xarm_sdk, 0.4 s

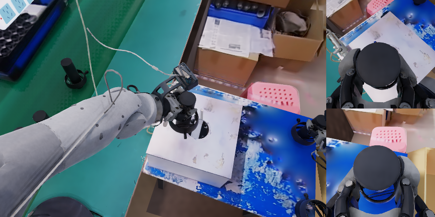R 666 -397 125, 89 15 -42, 17 -99 0, 52. L 473 84 333, 62 -55 -56, -66 -75 0, 52. Camera 116 56 911, 48 15 -87, 30 -95 0
right.set_servo_cartesian([666.0, -397.4, 125.4, 180.0, -65.2, 9.7])
right.set_gripper_position(352)
left.set_servo_cartesian([473.1, 84.5, 333.4, -179.7, -56.3, -41.7])
left.set_gripper_position(353)

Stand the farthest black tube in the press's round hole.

right.set_servo_cartesian([661.2, -384.2, 171.4, 180.0, -65.1, 9.8])
right.set_gripper_position(74)
left.set_servo_cartesian([462.3, 143.9, 341.1, -180.0, -57.1, -32.4])
left.set_gripper_position(81)
